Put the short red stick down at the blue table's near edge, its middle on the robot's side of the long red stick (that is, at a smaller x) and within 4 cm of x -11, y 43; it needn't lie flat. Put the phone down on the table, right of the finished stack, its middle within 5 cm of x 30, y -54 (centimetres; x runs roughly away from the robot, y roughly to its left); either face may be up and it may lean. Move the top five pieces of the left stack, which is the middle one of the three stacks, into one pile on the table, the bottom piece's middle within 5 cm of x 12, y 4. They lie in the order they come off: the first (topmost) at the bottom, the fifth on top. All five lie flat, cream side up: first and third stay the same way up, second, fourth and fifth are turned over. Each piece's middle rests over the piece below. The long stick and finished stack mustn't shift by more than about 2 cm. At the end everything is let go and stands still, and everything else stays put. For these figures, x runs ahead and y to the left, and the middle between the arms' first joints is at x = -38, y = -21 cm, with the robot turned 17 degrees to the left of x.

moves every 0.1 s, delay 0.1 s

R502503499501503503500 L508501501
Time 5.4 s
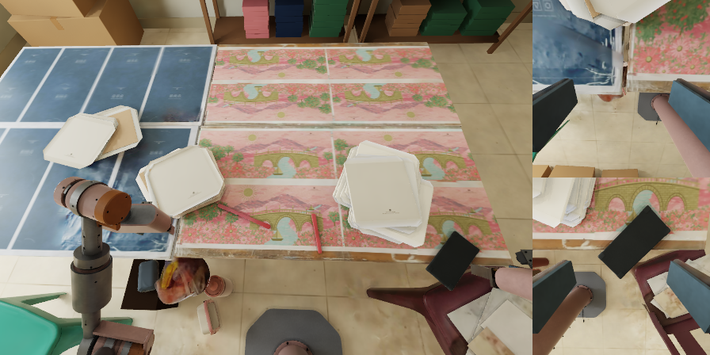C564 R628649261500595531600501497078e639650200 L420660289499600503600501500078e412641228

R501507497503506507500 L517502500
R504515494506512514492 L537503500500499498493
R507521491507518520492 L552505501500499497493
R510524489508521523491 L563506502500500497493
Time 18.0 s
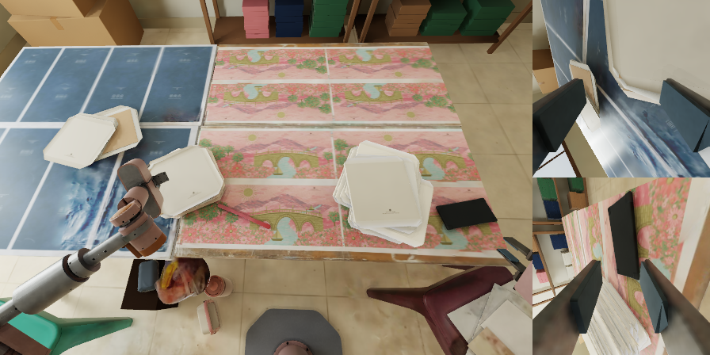C564 R655664278506561579497579439032e618657154 L410656334466566567527575440063e374619231

Re506500498 L521509550521496510505e556532508
Re506500498 L515513533511498505500e543525502
L510514519
L504509509
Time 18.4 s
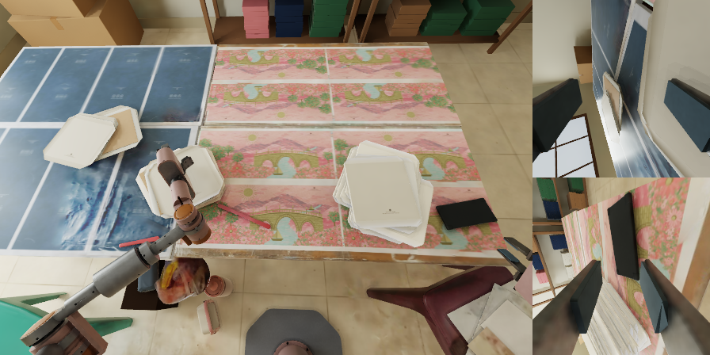C564 R655665278506561579497579439032e619657154 L419660351457543580520590462070e392630234

L500502503
hold
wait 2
L500504500
L500508500
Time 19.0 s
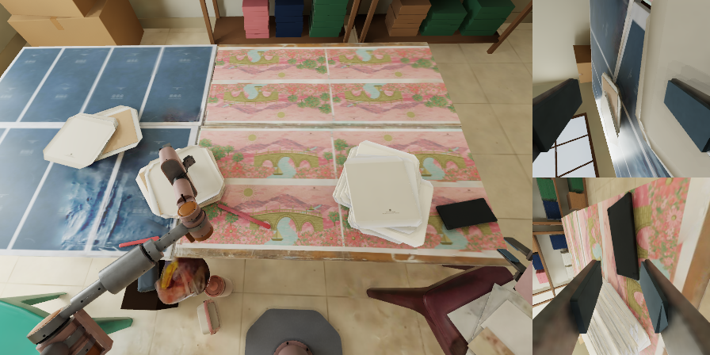C564 R655665278506561579497579439032e619657154 L419661353457543579521590462070e394630234

L500511499
L500511499e507509494
L503507495e507511491
L506502490
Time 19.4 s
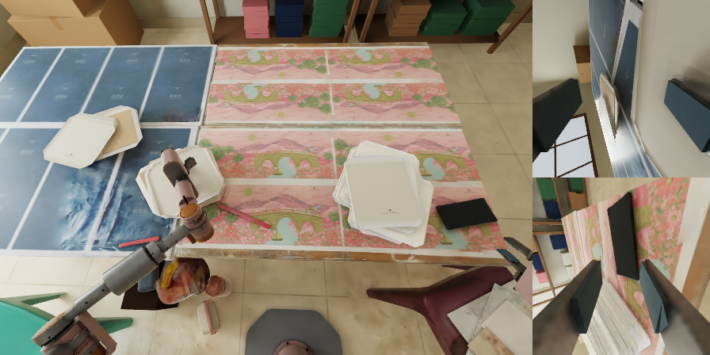C564 R655665278506561579497579439032e619657154 L419664353457543580520590463070e395632233

L510500484
L513501479
L512501482
L509501486
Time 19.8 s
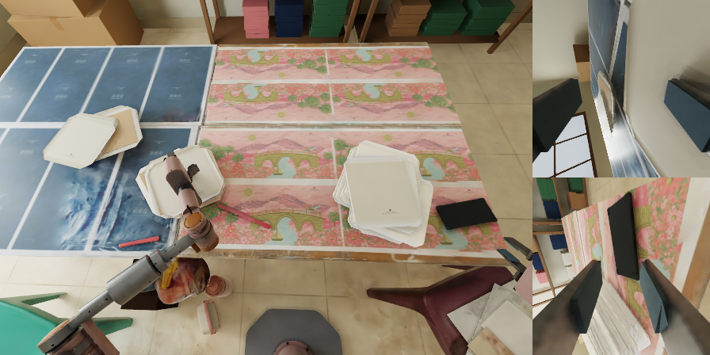C564 R655665278506561579497579439032e619657154 L422665346457543579521590463070e396635229

L504501492e504508492
L502500498e504506495
hold
hold
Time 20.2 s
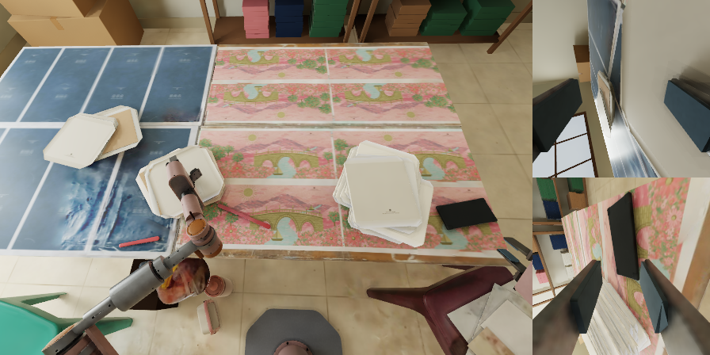C564 R655665278506561579497579439032e619657154 L424665343457543579521590463070e397638227

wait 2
L503502495
L505504490
L509503484
L513501479
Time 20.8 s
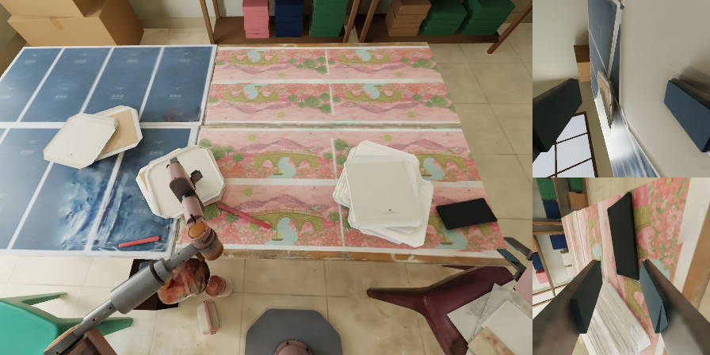C564 R655665278506561579497579439032e619657154 L425665341457542580520591463070e398639226

L512502481
L510502485e508511487
L505502492e507509490
L502502497
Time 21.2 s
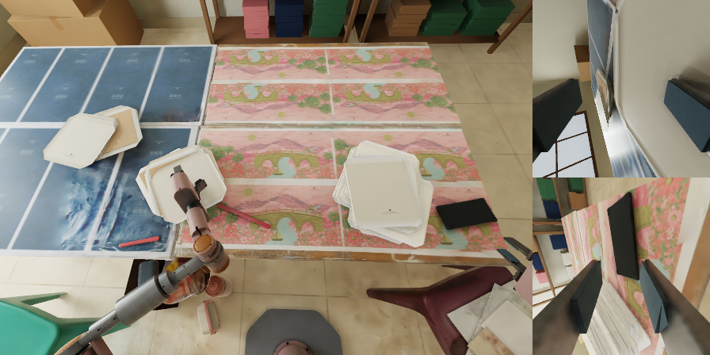C564 R655665278506561579497579439032e619657154 L429665334457542580520591463069e399642222

hold
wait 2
L503501494
L507502488
L509502486
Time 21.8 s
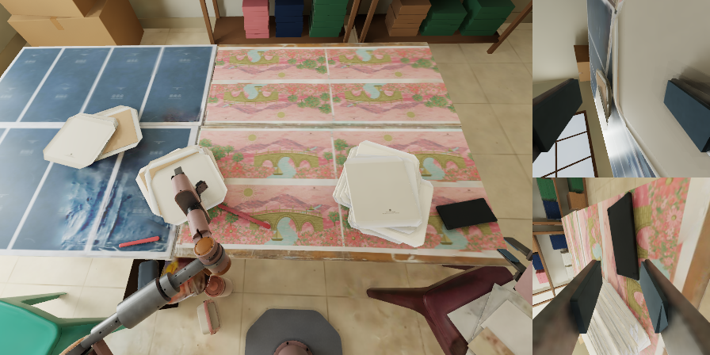C564 R655665278506561579497579439032e619657154 L430665332457542580521591463069e400643220

L509501486
L508494486e508508490
L508488487e509508490
L517490472500500499496
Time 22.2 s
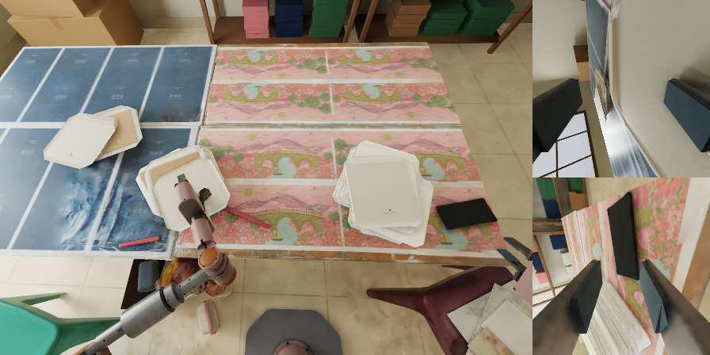C564 R655665278506561579497579439032e619657154 L434664326457543579520590462069e402646216

L527493456
L533498447500501500492
L534501445500501500493e529521462
L524519463500500500488e525518460
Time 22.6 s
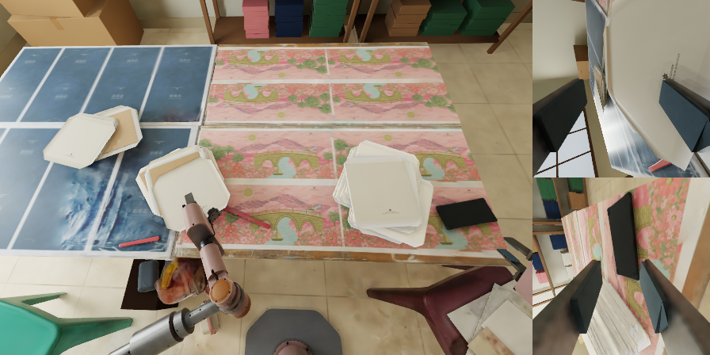C564 R655665278506561579497579439032e619657154 L443662308457543580520590462060e407651208

L513537480500499499488
L504535491499500501491
L500524497499501501494
L499511500e507504486
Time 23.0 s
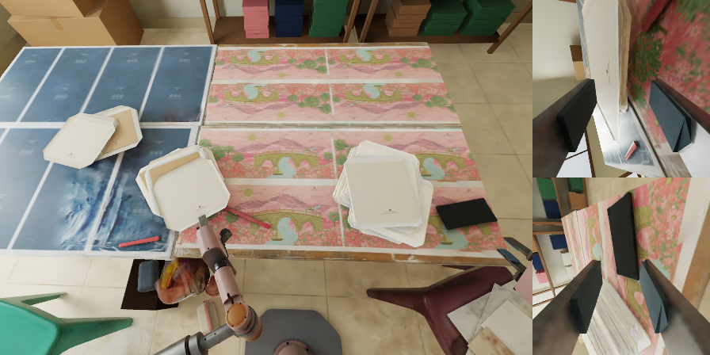C564 R655665278506561579497579439032e619657154 L449674299457544579521590462043e413656197

L499502501e508504489
hold
hold
hold
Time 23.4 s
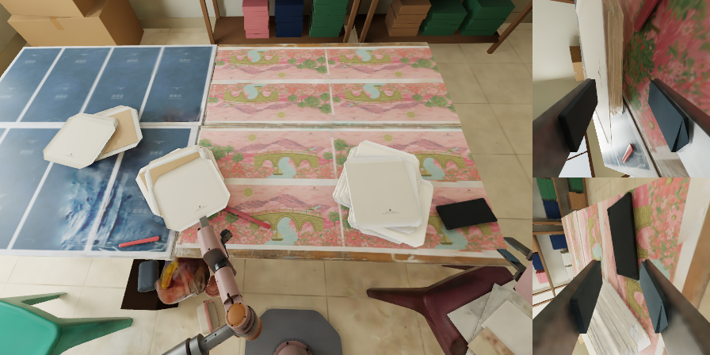C564 R655665278506561579497579439032e619657154 L449676299458544579521590461042e414656194

L496499506
L493499512
L487499519501499500500
L483500524e500498508
L486499521e502498507
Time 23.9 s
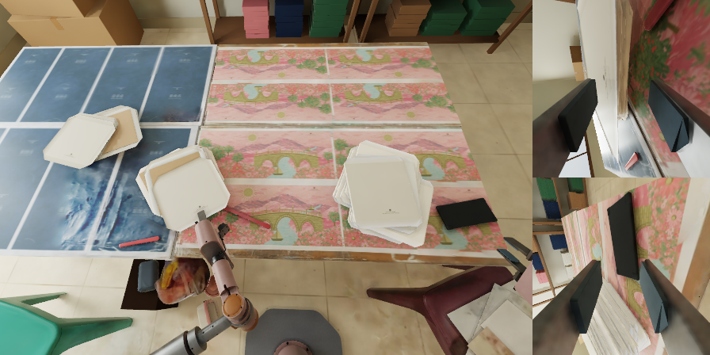C564 R655665278506561579497579439032e619657154 L445676305458543579521590462042e413656197

L488499516500498500500
L494495509503499502495
L498491504507500504495
L499487502510500507490
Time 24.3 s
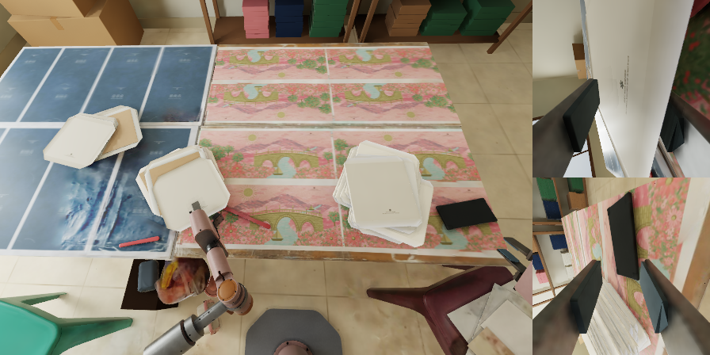C564 R655665278506561579497579439032e619657154 L441674311455540580520592466038e413655199

L499485501511500508490
L499486501508500506490
L499489501505500504490
L499486501504500503490
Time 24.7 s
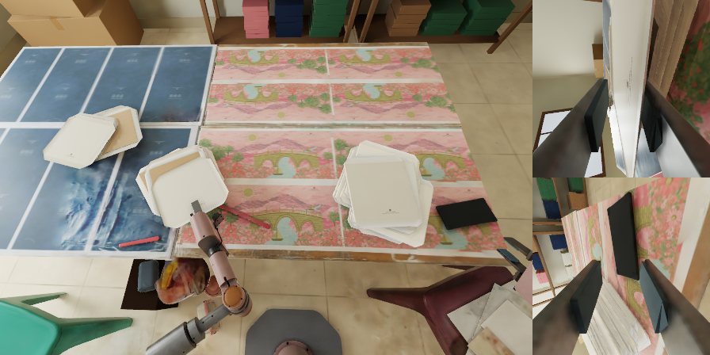C564 R655665278506561579497579439032e619657154 L441669312453525584513597478021e412655199

L499482501504500503490e503501496
L500482501503500501493e504502495
L500485500501500500495
L500491500500500500495
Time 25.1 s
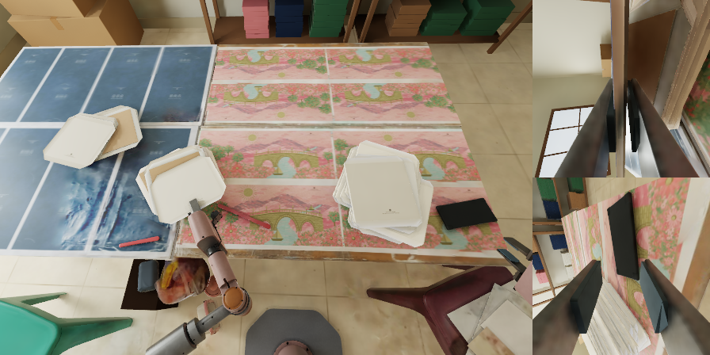C564 R655665278506561579497579439032e619657154 L441662312453520586510598482003e412655198

L500497500
hold
hold
L507499499500503500500
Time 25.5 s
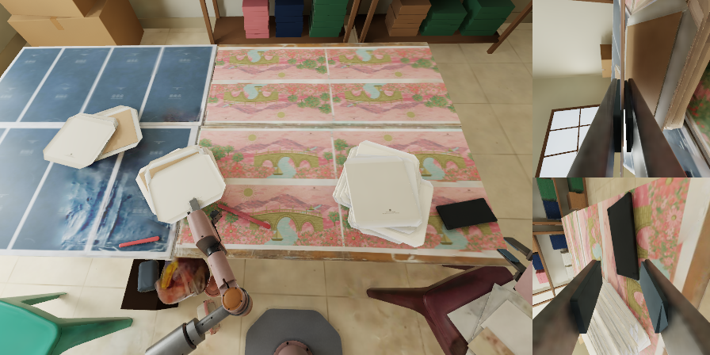C564 R655665278506561579497579439032e619657154 L441661312453520586510598482002e412655198

L514499499499506500505
L531498497498512499500
L546498495498517499500
L558498492498522499500e499503487
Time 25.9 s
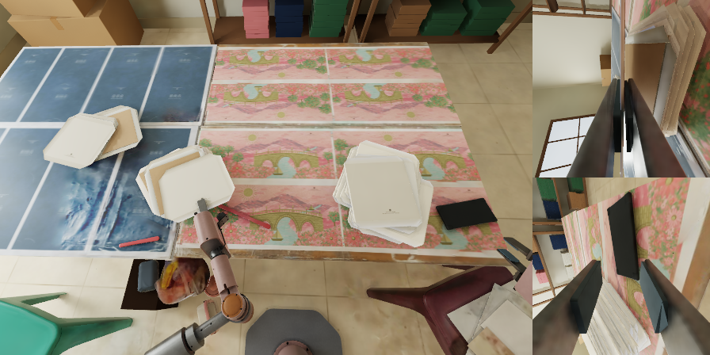C564 R655665278506561579497579439032e619657154 L451660311463522590508597479002e411655197

L565499491497525499500e500504485
L567500491496525499500
L567502491496525499500
L565509491496524499500e502501497
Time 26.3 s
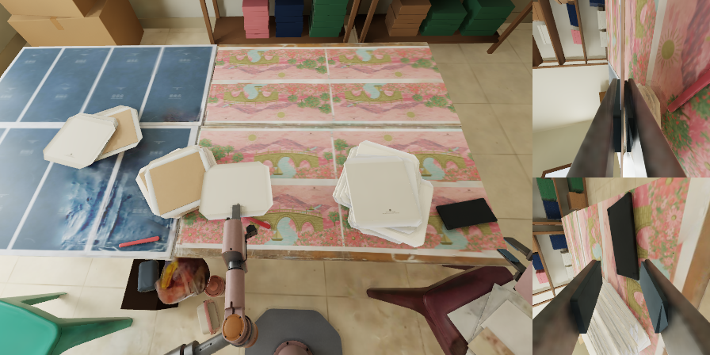C564 R655665278506561579497579439032e619657154 L478661306498528596500596472002e410656194

L564515491496524499500e506502495
L552520493496519499500
L541523494497515500500
L522520497498508501500e510504489
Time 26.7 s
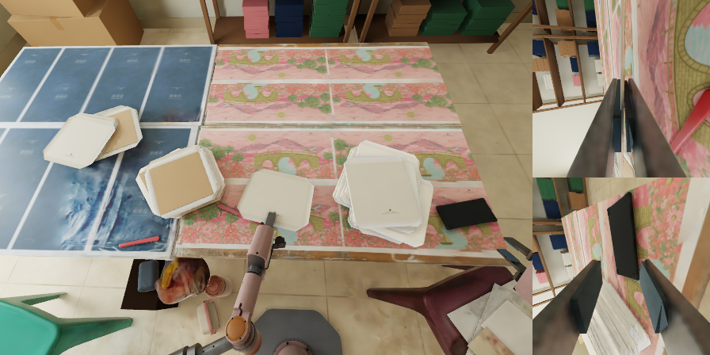C564 R655665278506561579497579439032e619657154 L502667302528533590491595469002e411656194

L506517499e514506479
L499515497496500500514
L498514494492500502508
L497515492489500503512e510502494
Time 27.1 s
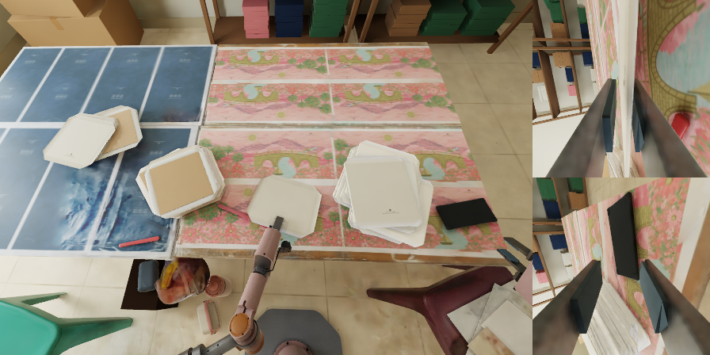C564 R655665278506561579497579439032e619657154 L505675300531538587487593464010e414657190

L497517490487500504512e514503494
L495513482489499502509
L493507477492499501505
L493502479496500501500
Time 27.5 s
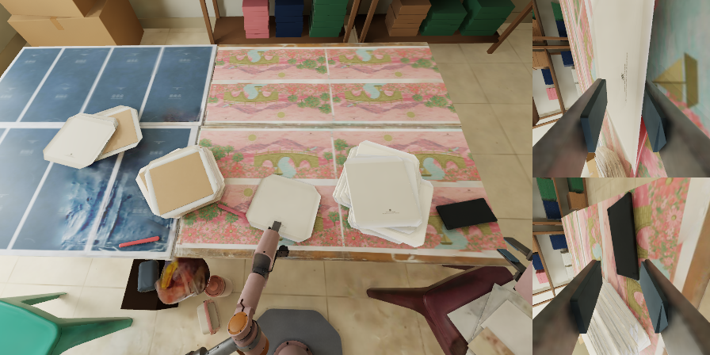C564 R655665278506561579497579439032e619657154 L503680295528552580482585451027e416658188

L495499481e503503473
L497499490e506503477
L499501497
hold
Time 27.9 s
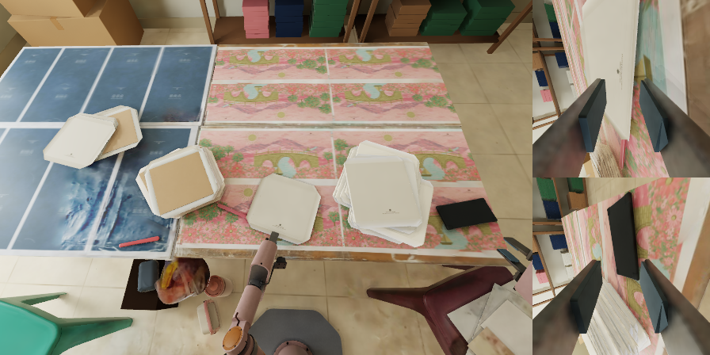C564 R655665278506561579497579439032e619657154 L501681289528555579481584449027e416659181

hold
hold
L498491501
L496483502
L489465507501499499500
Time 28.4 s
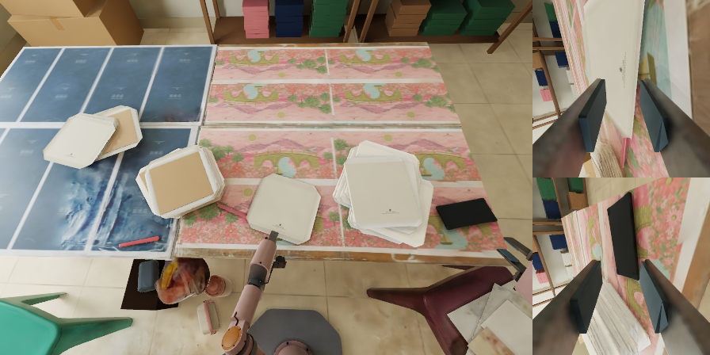C564 R655665278506561579497579439032e619657154 L501679289528555579481584449027e417659182

L483450511501498499500e506499512
L465458522502492500508e505499512
L450472532502486499508
L441486537503483500509
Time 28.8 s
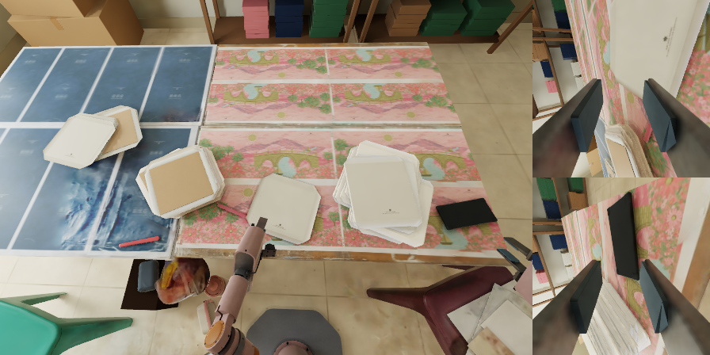C564 R655665278506561579497579439032e619657154 L487662298520553582487585449035e417658187

L439494537503482500507
L437497538503482501510e491496517
L438497538503482501508e490495521
L437497538503482501510
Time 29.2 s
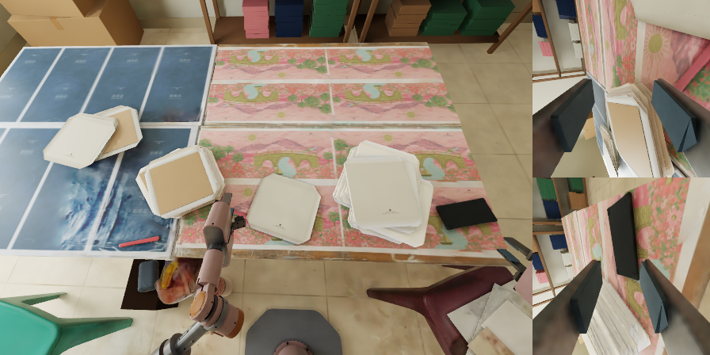C564 R655665278506561579497579439032e619657154 L466660313501550587500587450049e416657192

L438497537503482501508
L438497537503482501509
L439497537503482501507e496490529
L444501534503485501507e491489528
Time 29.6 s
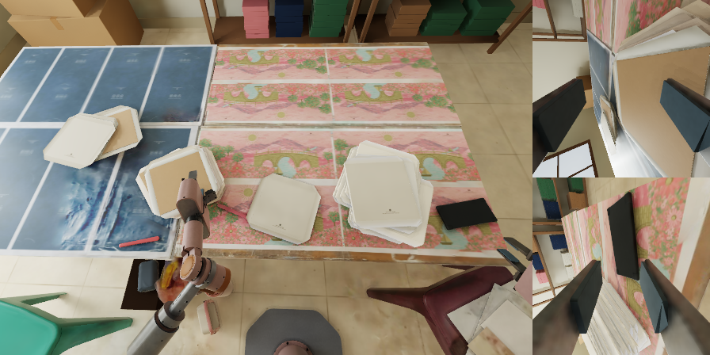C564 R655665278506561579497579439032e619657154 L440659329477546586512589456064e415655201

L449504532502488501505
L464509521501493501500
L479513512
L491508505
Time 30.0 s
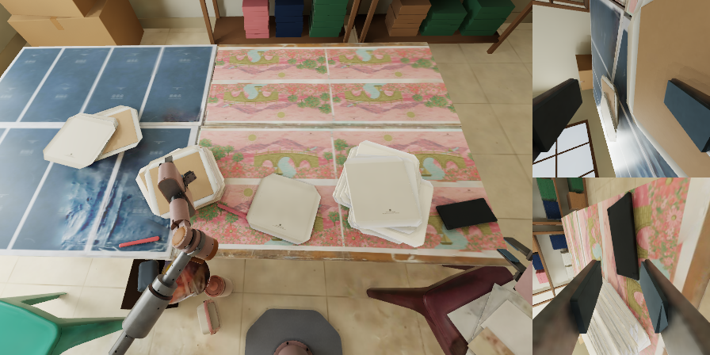C564 R655665278506561579497579439032e619657154 L423661341464543583518590461069e413651209

L497502502
hold
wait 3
L500504500
L500509500
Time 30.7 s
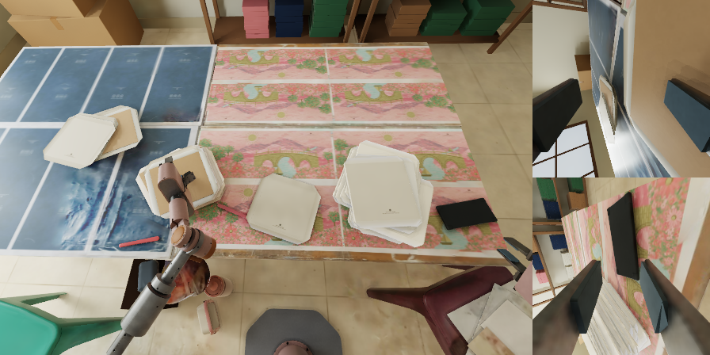C564 R655665278506561579497579439032e619657154 L421663342464543583517590460069e412651209

L500512499
L500512499
L503507493
L506503487
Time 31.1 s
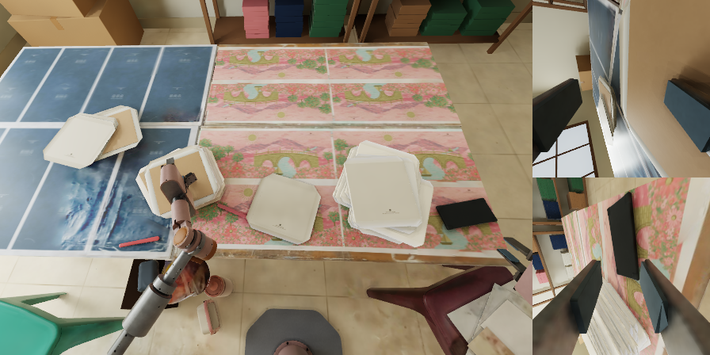C564 R655665278506561579497579439032e619657154 L422665342464542583517591462069e412652207

L509503480
L512503476
L514503474
L513503474
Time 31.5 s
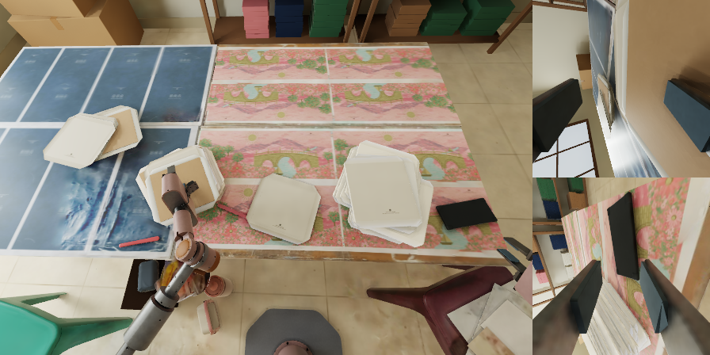C564 R655665278506561579497579439032e619657154 L424665334464542583517591462069e413654202

L511502478
L509502482
L507497487
L506493489
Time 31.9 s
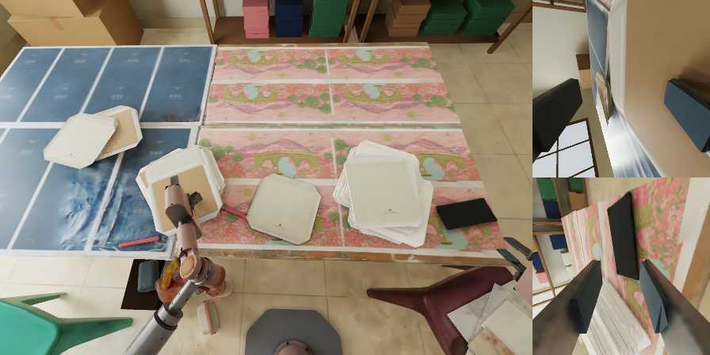C564 R655665278506561579497579439032e619657154 L428665325464542583517591461069e414656195

L512491478
L517491466e501504481
L522496456500501499495e501505474
L526499451500501500495
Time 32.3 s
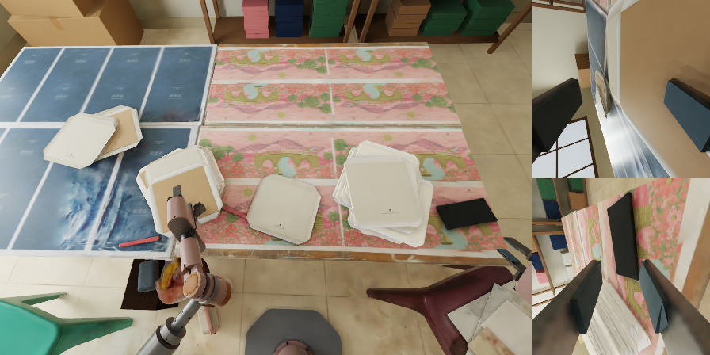C564 R655665278506561579497579439032e619657154 L433662314464543583517590461068e415657189

L524506452499500500490
L523513455499500499491
L513524474500500500490e493500480
L505535491499501500490e487499492
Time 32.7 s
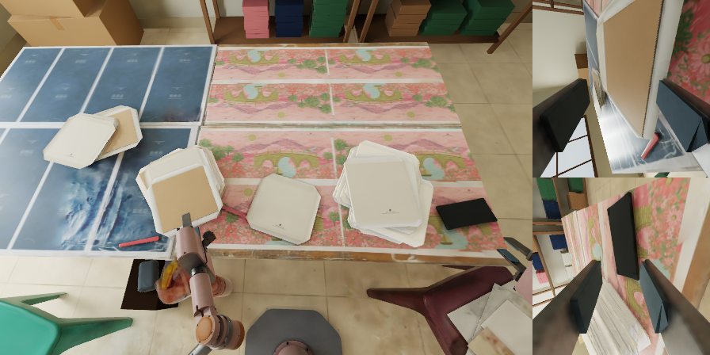C564 R655665278506561579497579439032e619657154 L441666296464543583518590461053e417659176

L500529498499501501492
L500520499500500501495
L500509499
L500502499
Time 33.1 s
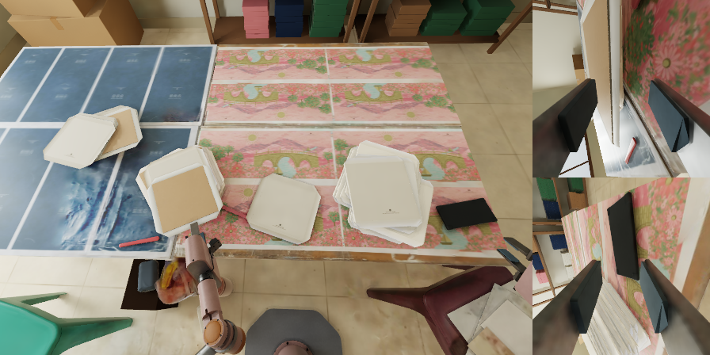C564 R655665278506561579497579439032e619657154 L442676294464543583518590461042e414659174

hold
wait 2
L496501506
L493501511
L488500519
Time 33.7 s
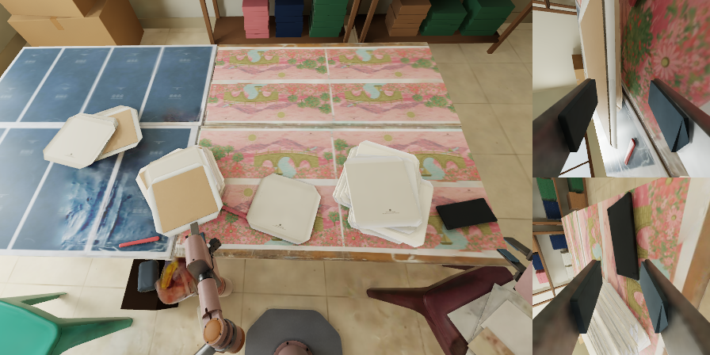C564 R655665278506561579497579439032e619657154 L442676295464543583518590461042e413659174

L484499524500501500500
L485499521
L489499516
L494494509505500503495
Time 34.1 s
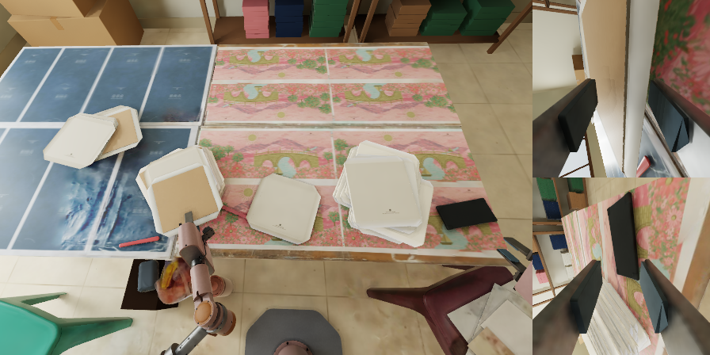C564 R655665278506561579497579439032e619657154 L436676304465543583517590460042e410658179

L498488504510500505495
L499486502511501506490
L500484501511501506490
L499485501508500505490
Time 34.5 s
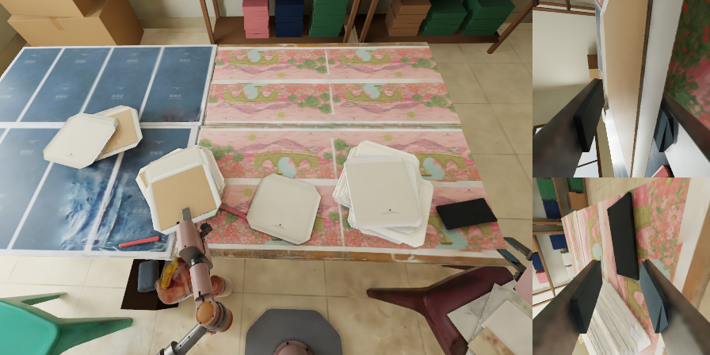C564 R655665278506561579497579439032e619657154 L435671306463529588512596474030e408658180

L500487501506500504490
L500475501504500502490
L500464501501500501490
L500467501501500499493e497499509
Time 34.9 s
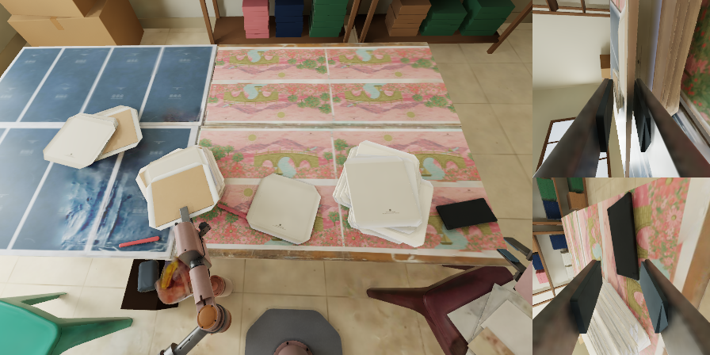C564 R655665278506561579497579439032e619657154 L435663306462521590507598480013e407657180

L500475500501500498495e496499508
L501487500500500499495
L501496500
L500500500
